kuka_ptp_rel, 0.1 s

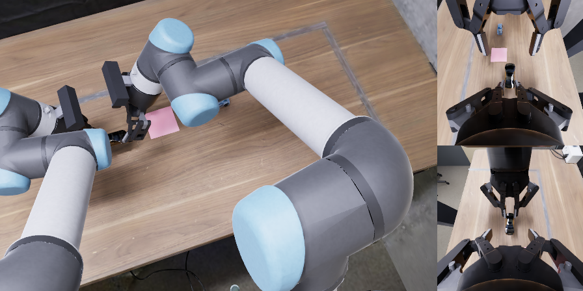R joints -173 -67 98 -125 -60 -82, 580 81 155, 0 50 -86, 100 0 0, 85. L joints -191 -68 107 -135 -119 77, 580 149 118, 0 -50 -87, -100 0 0, 23. Camera 36 49 1135, 39 -14 -91, -34 -94 0

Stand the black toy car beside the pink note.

R: GRIP(80.8)
L: PTP_REL {A1 0.08, A2 -0.07, A3 0.07, A4 0.01, A5 -0.04, A6 0.05}
L: GRIP(0.2)
